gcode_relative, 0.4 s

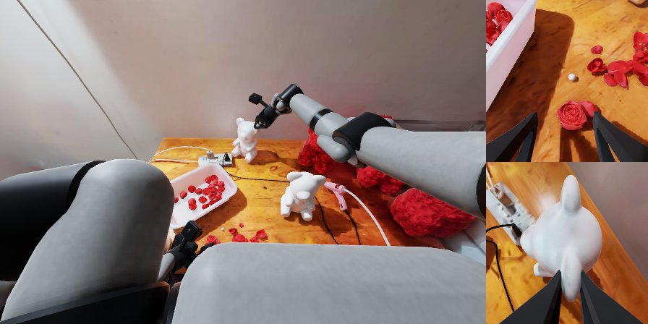R 708 7 195, 31 51 -80, 86 -51 1, 17. L 254 188 44, 65 -50 -57, -61 -79 0, 53. Base. Camera 64 61 621, 69 1 -72, 2 -100 1

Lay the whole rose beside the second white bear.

T1 G91 G1 X-1.4 Y-0.6 Z4.5 A0.0 B0.4 C-0.1 S10.4
T2 G91 G1 X0.0 Y0.0 Z0.0 A0.0 B0.0 C0.0 S54.1
